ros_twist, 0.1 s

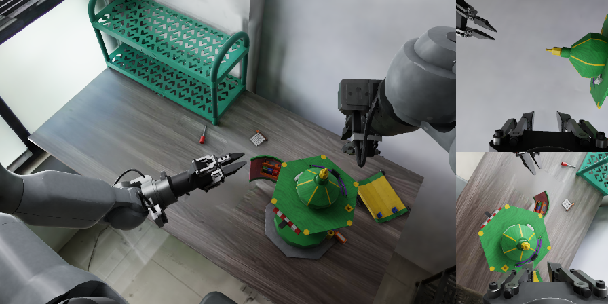R 490 70 491, 26 18 -95, 82 47 31, 22. L 443 263 319, 80 -58 14, 2 -20 -98, 35. Camera 62 53 1073, 43 28 -86, 54 -84 0

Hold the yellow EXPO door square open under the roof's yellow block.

right_twist: {linear: {x: -0.014, y: -0.005, z: 0.003}, angular: {x: -0.05, y: -0.07, z: 0.11}}
right_gripper: {position: 0.023}
left_twist: {linear: {x: -0.015, y: 0.011, z: 0.058}, angular: {x: -0.10, y: 0.04, z: 0.07}}
left_gripper: {position: 0.034}
